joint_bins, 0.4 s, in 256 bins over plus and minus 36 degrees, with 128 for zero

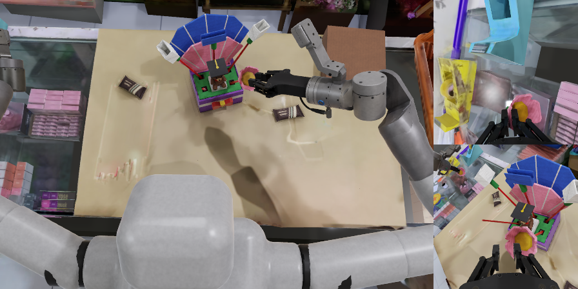R joints 88 79 -71 -118 115 52 8, 404 -121 275, 39 77 -50, 72 -59 -36, 21. L joints -105 64 126 -71 -110 47 45, 507 633 46, 31 63 -71, 25 -78 -58, 5. Camera 2 -45 1040, 31 1 -95, 2 -100 -1

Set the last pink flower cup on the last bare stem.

128 128 128 128 128 128 128 76 119 131 126 125 128 138 130 0
